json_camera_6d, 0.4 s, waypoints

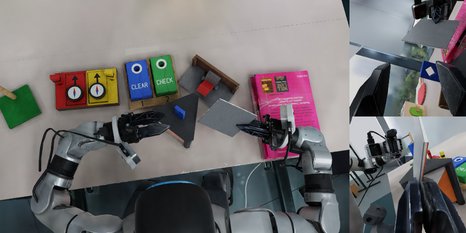R 156 21 778, -97 -23 -7, 14 -76 63, 3. L -25 15 735, 98 -19 -7, 15 46 88, 49. Camera 921, 0 -23 -97
{"right": {"position": [0.156, 0.021, 0.778], "rotation": [0.197, -0.600, -0.775, 0.142, -0.765, 0.628], "gripper": 0.003}, "left": {"position": [-0.025, 0.015, 0.735], "rotation": [0.139, 0.867, -0.479, 0.152, 0.459, 0.875], "gripper": 0.049}}

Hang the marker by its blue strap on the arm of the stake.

{"right": {"position": [0.175, 0.013, 0.787], "rotation": [0.188, -0.400, -0.897, 0.365, -0.820, 0.442], "gripper": 0.000}, "left": {"position": [-0.019, 0.015, 0.746], "rotation": [0.118, 0.538, -0.835, 0.419, 0.735, 0.533], "gripper": 0.050}}
